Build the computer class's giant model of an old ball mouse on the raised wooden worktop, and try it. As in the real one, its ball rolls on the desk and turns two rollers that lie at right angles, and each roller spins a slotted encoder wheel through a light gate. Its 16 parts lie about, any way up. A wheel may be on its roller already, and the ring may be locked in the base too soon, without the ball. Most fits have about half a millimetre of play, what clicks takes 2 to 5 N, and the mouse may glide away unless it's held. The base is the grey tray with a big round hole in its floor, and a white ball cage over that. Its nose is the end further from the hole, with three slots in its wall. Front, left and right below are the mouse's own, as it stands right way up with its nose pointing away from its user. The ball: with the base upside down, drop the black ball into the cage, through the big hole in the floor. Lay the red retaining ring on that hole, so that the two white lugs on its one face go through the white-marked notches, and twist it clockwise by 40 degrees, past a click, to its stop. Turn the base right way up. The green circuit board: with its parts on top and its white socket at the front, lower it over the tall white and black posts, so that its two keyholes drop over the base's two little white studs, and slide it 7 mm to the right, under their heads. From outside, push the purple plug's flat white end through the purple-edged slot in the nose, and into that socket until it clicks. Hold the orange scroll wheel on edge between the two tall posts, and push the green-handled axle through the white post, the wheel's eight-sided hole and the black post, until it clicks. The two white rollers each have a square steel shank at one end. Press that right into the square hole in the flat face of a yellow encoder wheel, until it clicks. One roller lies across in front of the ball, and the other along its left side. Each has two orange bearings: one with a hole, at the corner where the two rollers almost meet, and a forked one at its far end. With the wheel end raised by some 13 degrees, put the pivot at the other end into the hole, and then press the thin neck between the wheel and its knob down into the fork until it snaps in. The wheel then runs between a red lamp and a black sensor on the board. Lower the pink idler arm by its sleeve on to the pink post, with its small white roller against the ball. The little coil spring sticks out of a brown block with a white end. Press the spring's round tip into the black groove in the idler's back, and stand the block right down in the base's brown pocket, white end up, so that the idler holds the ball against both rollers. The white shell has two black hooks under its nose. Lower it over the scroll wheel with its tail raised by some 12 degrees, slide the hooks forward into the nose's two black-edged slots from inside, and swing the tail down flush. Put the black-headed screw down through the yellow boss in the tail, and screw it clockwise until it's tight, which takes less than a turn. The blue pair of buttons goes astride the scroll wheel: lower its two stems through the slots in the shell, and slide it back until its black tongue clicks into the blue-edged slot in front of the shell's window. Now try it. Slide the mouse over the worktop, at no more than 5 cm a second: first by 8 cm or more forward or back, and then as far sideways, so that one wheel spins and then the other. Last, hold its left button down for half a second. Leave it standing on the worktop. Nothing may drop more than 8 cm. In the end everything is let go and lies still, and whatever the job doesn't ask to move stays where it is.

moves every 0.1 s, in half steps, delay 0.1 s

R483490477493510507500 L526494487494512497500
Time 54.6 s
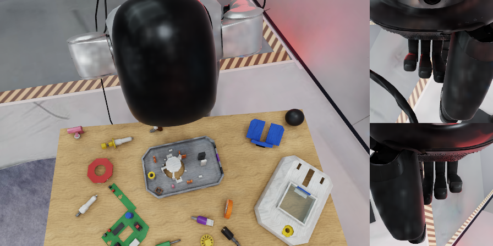C567 R458701406587546518451574546106e441617354 L527695412461580454451440437105e532605371

R464482457488520512500 L550486477491524495500
R468486443484522512500 L553488469489526494500
R462490436484516510500 L549492465488526496500
R454484437484512512500 L549490466488524496500
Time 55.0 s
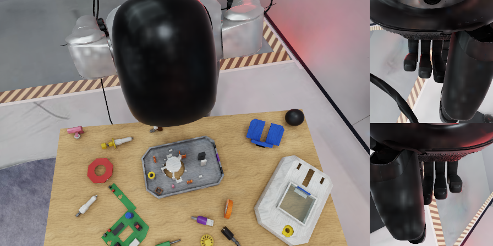C567 R453698401585552507451574546106e437609359 L534692410458579455443439445105e534600373

R447478434482512512500 L555484467487526494500
R463488448485508508500 L540490475489520494500
R461486448485504506500 L540490471489520494500
R453480447485500508500 L547488468489522494500
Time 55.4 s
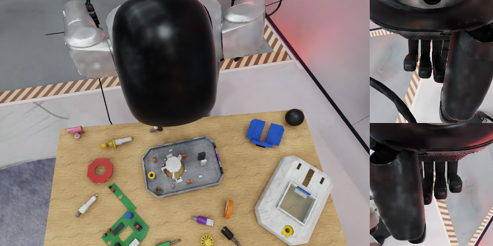C567 R446694393582557497449574543106e432600361 L541690406454578456435437457105e537595374

R444474438482500510500 L558482464487526494500
R461484450487500506500 L545488470489518494500
R459484448485496504500 L545486468487520494500
R453478447485492506500 L547484464487522494500
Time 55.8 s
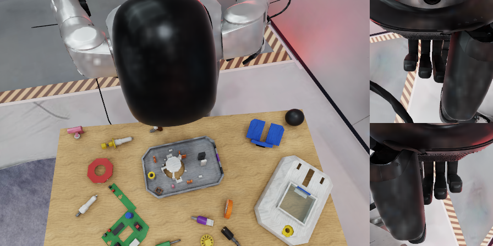C567 R438690385580560493446575538106e429594361 L548687402451576458429437468105e539592374

R442470437481490505500 L558480458485526494500
R461482448483494504500 L543486464487518494500
R459482444483492504500 L541484463487518494500
R456476439481490503500 L546480460485520494500
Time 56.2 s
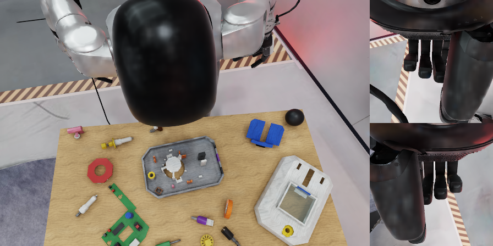C567 R430686378578562492443576530106e426588360 L555684397448575459425437481105e541589374

R447468430479486503500 L555476451483526494500
R460478442481488503500 L544484462487518494500
R462478440481486503500 L542482461487518494500
R459472436479484503500 L544478460487520494500
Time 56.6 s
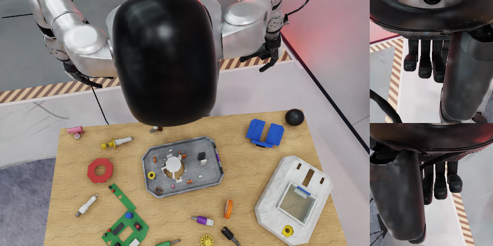C567 R423681370578563492440577520106e423583358 L561681392445573460422438494105e543586374

R452464427475480503500 L553470453485526492500
R464476438480486501500 L542478461487518492500
R466474437478484501500 L540478457485518494500
R463470432476480501500 L543474450483522494500
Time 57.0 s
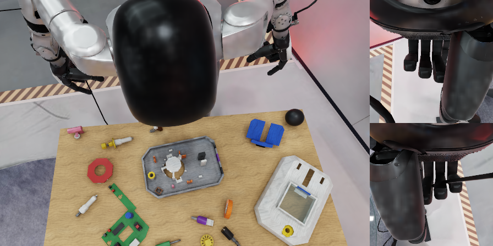C567 R417676362578562493438578507106e422579356 L567678387442572462421440508105e545584373

R456462427473476502500 L552468445483526492500
R457462421473474502500 L551464436481528489500
R459460418471474502500 L552462433479528489500
R466464427474476500500 L543466437479526491500
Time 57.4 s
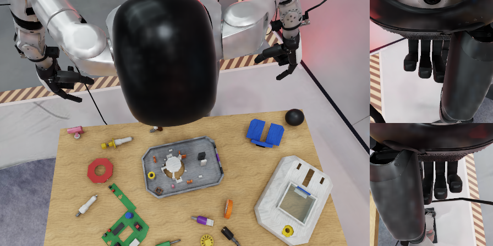C567 R411670353579561495438578490106e421576354 L573673380439571466421443524105e547582372

R468462423472474500500 L542464431477528491500
R469458421469472502500 L544458427477530489500
R473464432473476502500 L538464431479526491500
R476464428473474502500 L534462428479528489500
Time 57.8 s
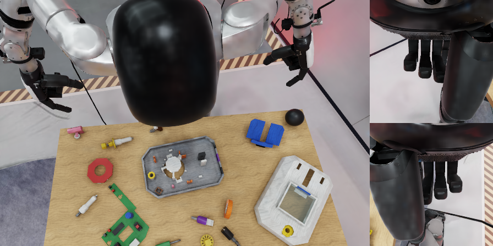C567 R407664343580560497442576471106e419574352 L578667371436570469425449541105e550581371

R478462424471472502500 L533458426479530489500
R479466432473476502500 L530462429479526489500
R482464429471474502500 L527460423477526489500
R487462421468472500500 L526456419475530488500
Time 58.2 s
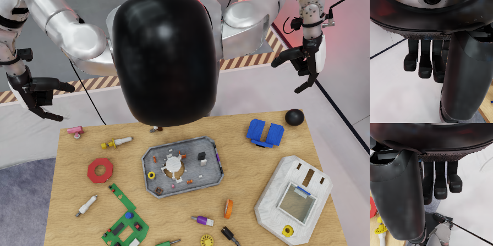C567 R404659335580560501447572455106e418574351 L581661363433570473431455556105e552579369

R488468428471476502500 L522462428479526489500
R490466426469476502500 L517460422477528489500
R495462423465472501500 L514456417478530487500
R494466430469476502500 L513462423477526489500
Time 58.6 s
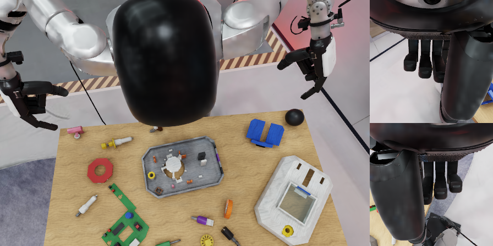C567 R403654326581559505455566440106e417576350 L583656355433571478439463569105e553577368

R498466429469474504500 L505462418475528488500
R503462424465470503500 L502456411476534486500
R502468432469476502500 L503464424479528489500
R504466430467474502500 L497464419477530489500
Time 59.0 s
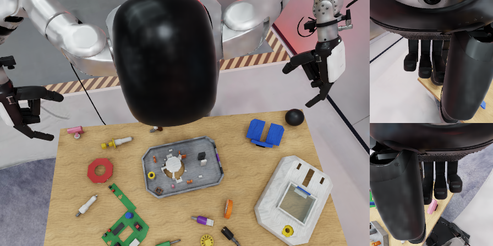C567 R404650319580559509466558426106e416578349 L583651346433572484450471581105e554573366

R508464426465472503500 L494460412476532486500
R514460417459466504500 L483454403476542485500
R520458416457462504500 L478454398474544484500
R524460418457462506500 L474460399476546485500
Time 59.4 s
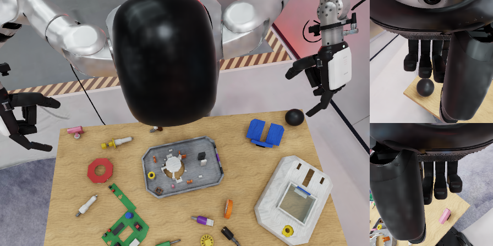C567 R406647311578561513479546414106e414581347 L580646337435575492465480591105e554570366

R525460421459462506500 L471462403476546483500
R531464424458460508500 L468464409478546481500
R537466426458458508500 L468466411478546481500
R540468431460458509500 L466470414480546481500
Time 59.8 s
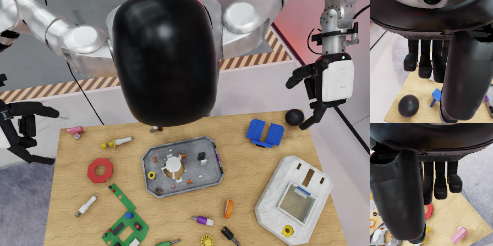C567 R411644302573565519497531405106e413584345 L574642325440580503489488599105e554567365

R542468433460458511500 L465472418480546481500
R545470436460458513500 L462476422482546481500
R549472440462458513500 L464478424482546481500
R550474442464456515500 L466484429484546482500
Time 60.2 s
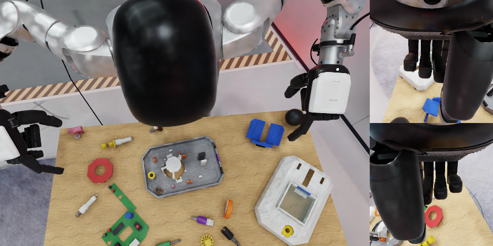C567 R417642295565573524517517403106e412586343 L568641317449585514513492599105e554567365

R552476447465456517500 L463486430486548482500
R551478451467456520500 L467490435488548482500
R551480455469458522500 L468492437488546482500
R536480463474472514500 L479490449488532488500
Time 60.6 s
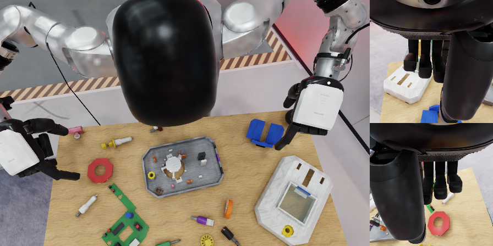C567 R425643291550581529539509408106e411588342 L563642310462589524537491592105e556569364

R533480466478474515500 L482490453490528488500
R531480468480476515500 L484490455490528488500
R533478466478476515500 L484490453490530488500
R525478467481482509500 L486488458489522492500
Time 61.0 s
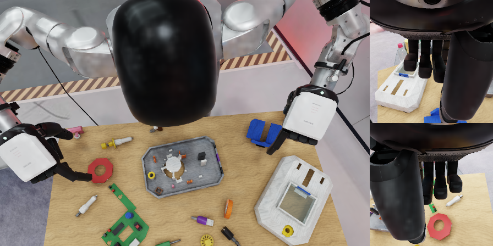C567 R430644289538587532551509415106e412589342 L561644307472591530551488585105e558571361

R523478469482484510500 L489484464488514496500
R522478471482484510500 L490480468488508498500
R526480471482482512500 L492480471488506498500
R526480473482482512500 L492480469488506500500
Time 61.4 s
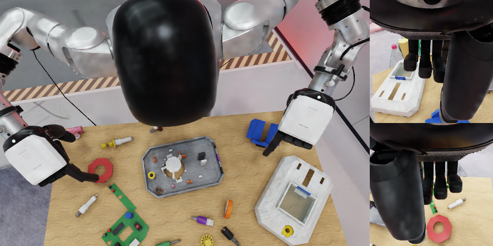C567 R432644289529590533557511419106e412589342 L560645306476592532556486582105e560571360

R524480473484482512500 L492480471488506500500
R520478474485488508500 L493484477490502501500
R514478476485492504500 L494488483494502501500
R511478477486494500500 L495492489
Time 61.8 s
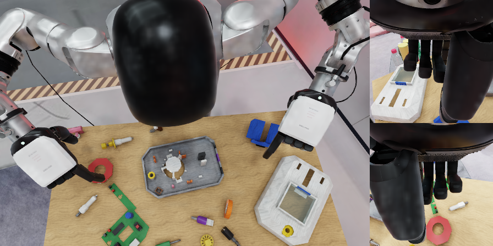C567 R434645288522592533562513422106e411590342 L559643303477593529557489581105e560572360

R509478477486494498500 L501496496
R509476477486496498500
R511476477486496498500
R511480481490496499500
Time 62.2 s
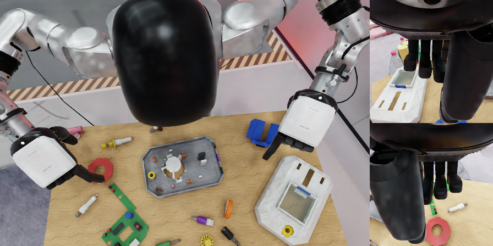C567 R434644287521593531562512423106e412590342 L559642303476593528558490581105e560572360

R506488487494498499500
R503494492
R503496496
hold
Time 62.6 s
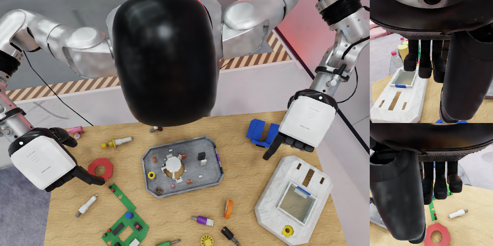C567 R435642285521594528563509423106e411590342 L559642303476593528558490581105e560572360

hold
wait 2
R521520495502490498492
R544540490505482497492
R556556490508478497500
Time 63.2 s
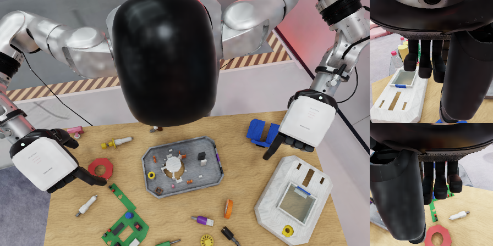C567 R438643284521594529566508425103e411591340 L559642303476593528558490581105e560572360

R563554499506482497484
R568550505505484497484
R576544507501486494494
R580538509499486496488
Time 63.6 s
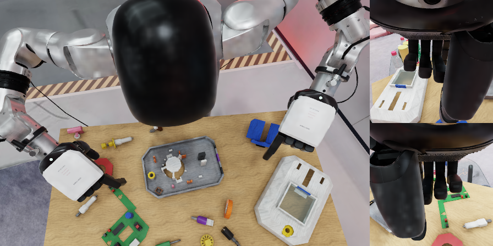C567 R449651282520592533574508433083e410596334 L559642303476593528558490581105e560572360

R583532512497488495487
R585528514493490495495
R587526514490490497500
R587524516490490499500
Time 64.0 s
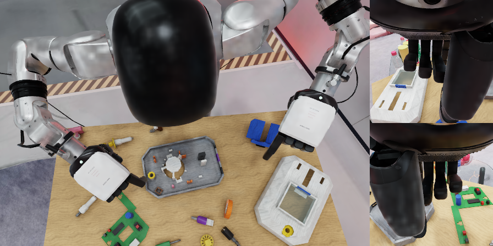C567 R462656283521593530577503437070e411602333 L559642303476593528558490581105e560572360

R583520516490490501500
R561514515494492501500
R553512513494492503500
R547512513493490505500
